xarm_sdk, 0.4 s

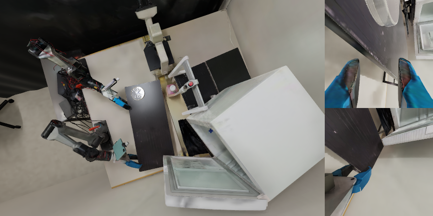R 238 -519 166, 68 -54 -50, 29 -43 86, 63. L 288 -132 151, 62 -70 -37, 11 -38 92, 64. Camera 495 -271 1111, 2 5 -100, 94 -33 0
right.set_servo_cartesian([238.4, -518.5, 166.1, 120.0, -8.0, 47.4])
right.set_gripper_position(377)
left.set_servo_cartesian([288.1, -131.6, 150.6, 111.7, -9.3, 37.7])
left.set_gripper_position(385)

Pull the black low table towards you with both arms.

right.set_servo_cartesian([240.6, -518.8, 157.5, 121.2, -8.2, 47.2])
right.set_gripper_position(0)
left.set_servo_cartesian([290.4, -136.0, 154.0, 111.5, -8.8, 37.8])
left.set_gripper_position(0)
